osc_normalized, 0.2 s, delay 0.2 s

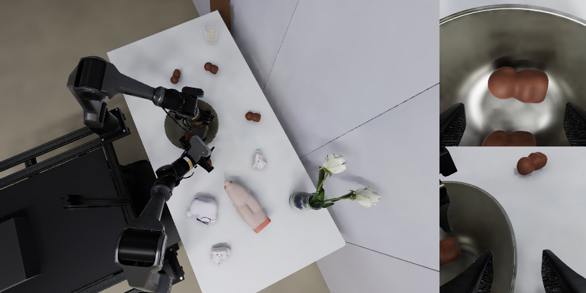R 325 46 101, 73 34 -59, 32 -94 -15, 38. L 322 175 84, 5 15 -99, 81 -58 -5, 78. Camera 279 -163 953, 10 21 -97, 91 -41 0

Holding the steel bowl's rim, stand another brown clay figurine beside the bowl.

[0.027, 0.012, -0.023, 0.000, 0.000, 0.000, 0.24, 0.000, 0.000, 0.000, 0.000, 0.000, 0.000, -0.56]
